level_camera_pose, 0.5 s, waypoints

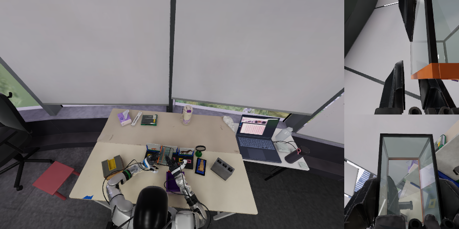R 2 842 397, -48 -14 87, 37 86 35, 62. L -47 819 407, 78 -51 35, 39 85 36, 16. Camera 1019, 2 74 67, 100 -3 0
R501711349452486587537586535062 L488705352578449535539585536016

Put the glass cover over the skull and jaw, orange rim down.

R501710350454484587537586535021 L486707351579450536538585536017
